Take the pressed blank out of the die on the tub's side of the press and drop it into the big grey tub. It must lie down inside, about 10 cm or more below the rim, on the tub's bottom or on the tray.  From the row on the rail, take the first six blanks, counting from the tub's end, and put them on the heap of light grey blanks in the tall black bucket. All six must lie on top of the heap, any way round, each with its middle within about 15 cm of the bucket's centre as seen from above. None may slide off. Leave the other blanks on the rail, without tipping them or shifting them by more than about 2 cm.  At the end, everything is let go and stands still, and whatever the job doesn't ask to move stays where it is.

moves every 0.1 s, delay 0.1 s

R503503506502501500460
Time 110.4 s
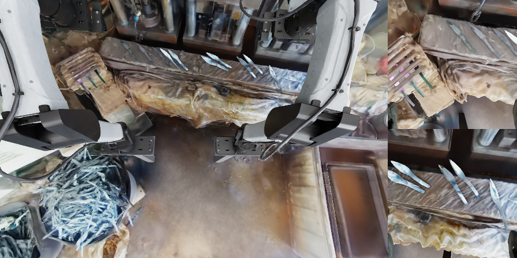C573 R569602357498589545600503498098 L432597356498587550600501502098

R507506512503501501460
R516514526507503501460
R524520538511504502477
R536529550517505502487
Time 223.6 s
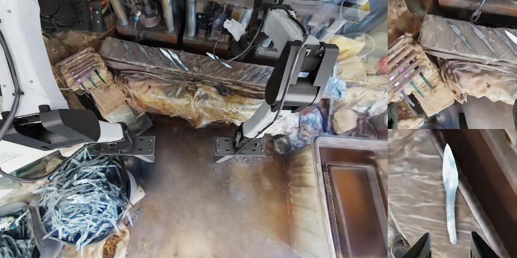C573 R546645377466590526562501578034 L432597356498587550600501502098

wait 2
R499505501
R498510502
R496520502
R494530503
R493535502
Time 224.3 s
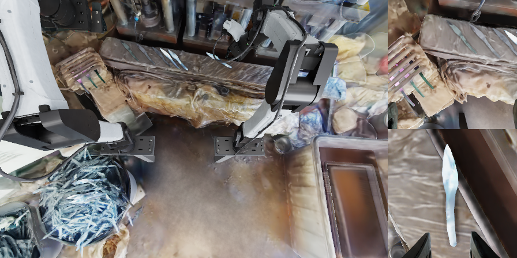C573 R545648377466590526562501579034 L432597356498587550600501502098

R493534504
R496528505
R497524506
R498519505
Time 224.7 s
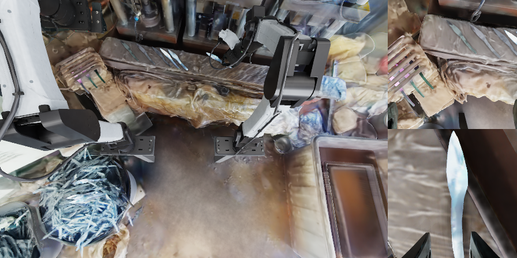C573 R544657377465590524561502579034 L432597356498587550600501502098

R499517503
R499514502
R499513501
R499510500
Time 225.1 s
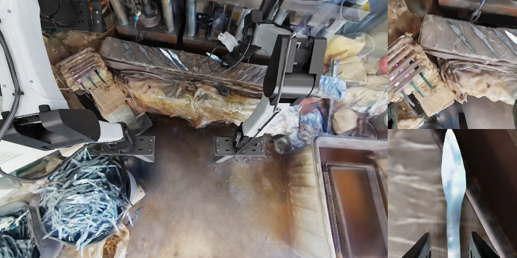C573 R544660378465590526561501579034 L432597356498587550600501502098

R499509499
R499507498
R499507497
R499507497
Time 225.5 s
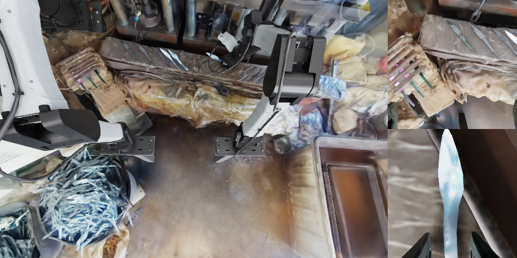C573 R544660379465590527561500579034 L432597356498587550600501502098

R499507497
R500506497
R500505498
R500505497
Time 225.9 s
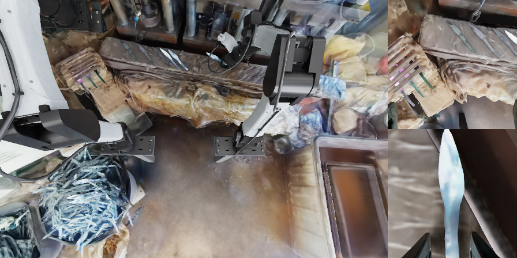C573 R543661379465590527562501578034 L432597356498587550600501502098

R500505497
R500505497
R500505497
R500505497
R500505497
R500505497
R500505497
R500505497499499499466
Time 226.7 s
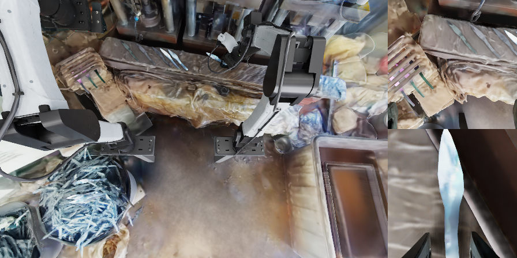C573 R543661379465590527563501578034 L432597356498587550600501502098

R500505497499499498466
R502505498499500498487
R503505498499500498489
R503505498499500498489
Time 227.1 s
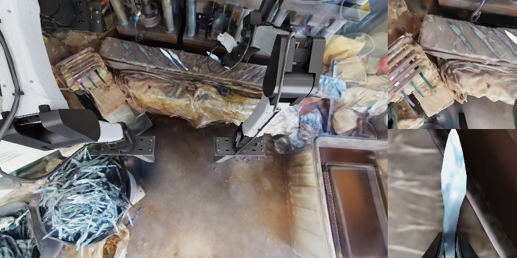C573 R542661378464589527562502578013 L432597356498587550600501502098

R503505498500500497489
R504501498
R505496497
R509482495
R513468492
R517453490
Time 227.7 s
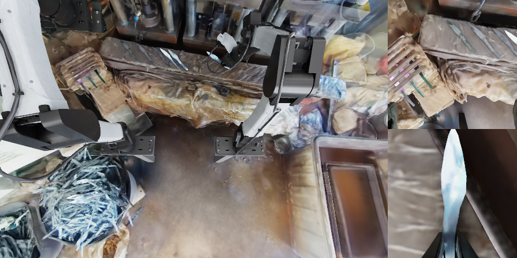C573 R543660377465590525562503578013 L432597356498587550600501502098

R519439489
R517442491504499499490
R512453489
R506471489
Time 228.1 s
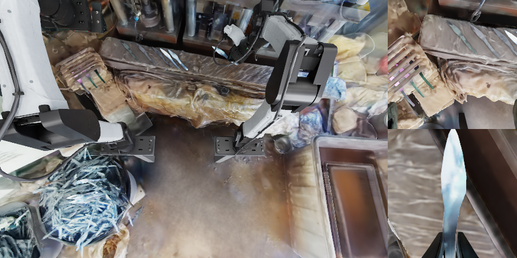C573 R548647376467590527563500578013 L432597356498587550600501502098

R503481492
R502483497
R503482501503499501490
R503481502504500501490
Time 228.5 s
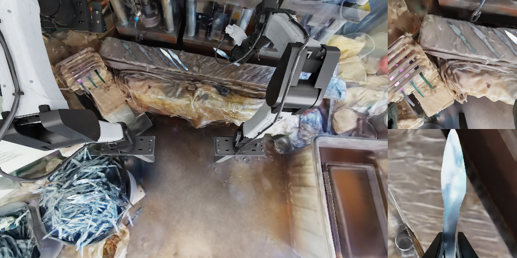C573 R548647373467591523562503578013 L432597356498587550600501502098

R503481503505500501490
R502484503504500501490
R499488501503499501490
R498493501
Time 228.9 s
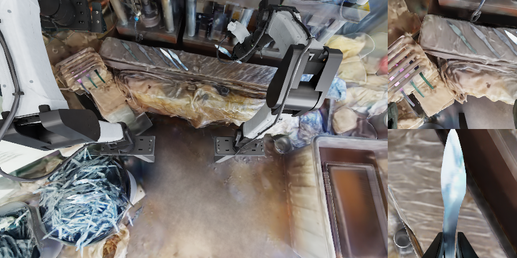C573 R549643374467591526563500578013 L432597356498587550600501502098

R498498500
hold
hold
hold
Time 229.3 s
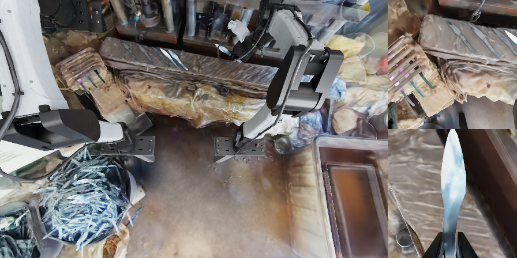C573 R549642373466590526562501578013 L432597356498587550600501502098

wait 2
R493500498
R486499495500498499490
R468498486499496499490
R453499477499494498490
R440502463497493497490
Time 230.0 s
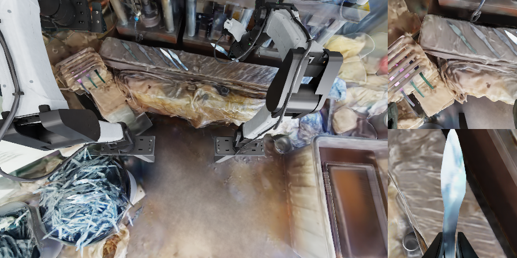C573 R540640370464590525557500583013 L432597356498587550600501502098

R437504455497494496490
R440505448498495496490
R445506445499496496490
R453507440499497496490
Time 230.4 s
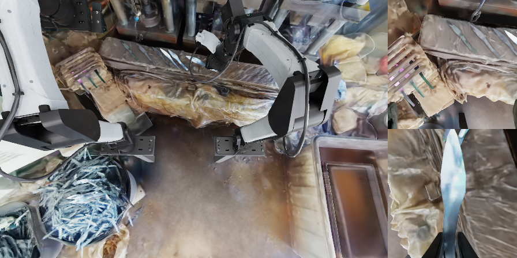C573 R517639352461591518543501590013 L432597356498587550600501502098

R457507438500497497490
R465509434501497498490
R471510431502498499490
R479511430502498500490
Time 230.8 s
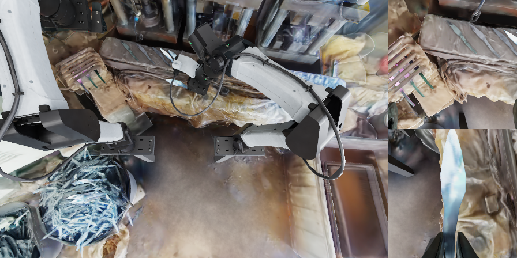C573 R502639326459591512529500596013 L432597356498587550600501502098

R484511430502497501490
R483512436502495502490
R479512440502494503490
R467512445502490504490
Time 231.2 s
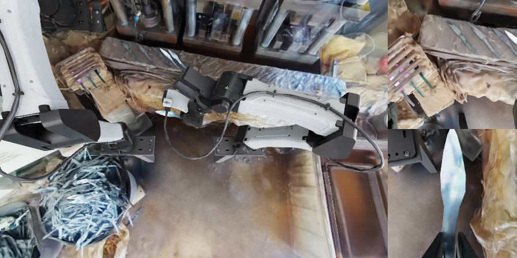C573 R497640299456590503511502599013 L432597356498587550600501502098

R457511447502487504490
R450512445502484504490
R445511441502482505490
R444506437502482508490
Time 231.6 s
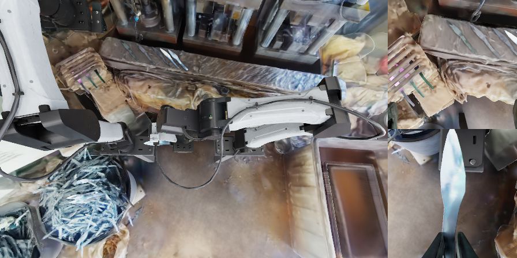C573 R487646277458591491487503599013 L432597356498587550600501502098

R445505434502483510490
R442505440502487510490
R438505447501492510490
R424504462501499510490
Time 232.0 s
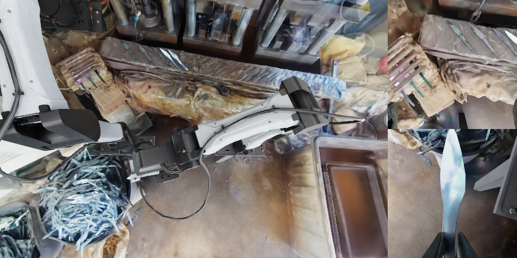C573 R472648255458589482465503594013 L432597356498587550600501502098

R415505472500504510490
R408511480500507511490
R408518484501508510490
R411528489501509509490
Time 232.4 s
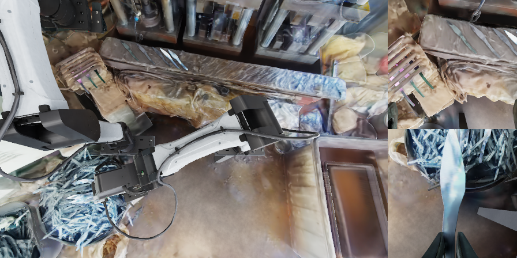C573 R447651244452586480466503594013 L432597356498587550600501502098

R412535491501510509490
R417544495501510509490
R420550498501511509490
R428556500500510509490
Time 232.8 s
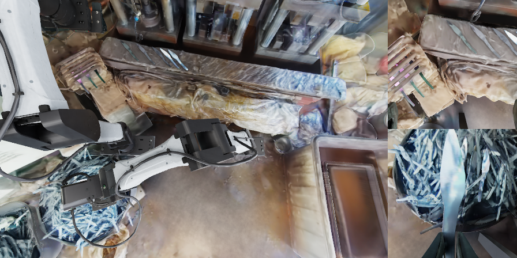C573 R421664239447583482471502596013 L432597356498587550600501502098

R434560502500510509490
R447560504501509508490
R456559504501508507490
R469551504501507506490
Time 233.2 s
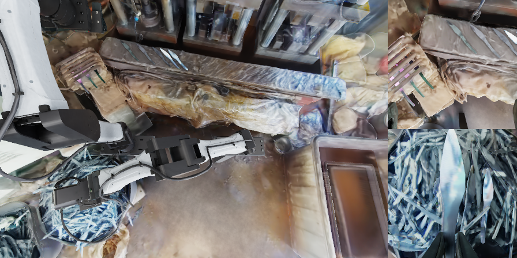C573 R404682237442580484475502597013 L432597356498587550600501502098

R476544504501506505490
R483536505502506505490
R485529505502505505490
R489524506502505504490
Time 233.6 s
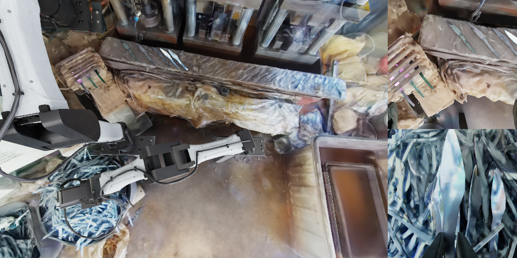C573 R400693237441579484476502597013 L432597356498587550600501502098

R490521506502505504490
R492518507502505504490
R493516507502505504490
R494515507502505503490
